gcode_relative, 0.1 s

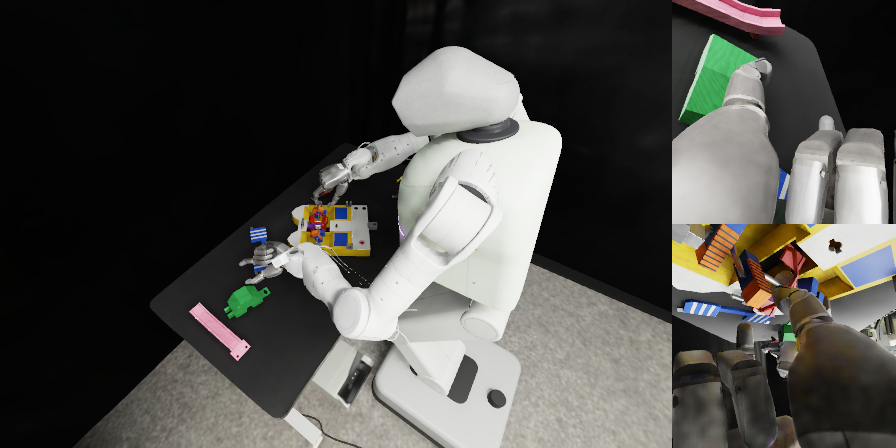R 481 -43 113, 16 40 -90, -79 -50 -36, 34, tips -48 -74 198, -45 -118 199, -24 -79 96, -4 -83 91, 16 -88 80. L 523 352 102, 52 85 -4, 85 -52 -8, 70, tips -53 56 200, -52 138 200, -25 76 100, -5 79 94, 14 82 85. Camera -22 656 935, 36 -57 -74, -84 -54 0

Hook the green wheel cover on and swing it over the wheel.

T1 G91 G1 X0.0 Y0.0 Z0.0 A0.0 B0.0 C0.0 S37.0
T2 G91 G1 X-4.8 Y-0.5 Z-4.6 A-0.9 B0.2 C0.8 S72.5
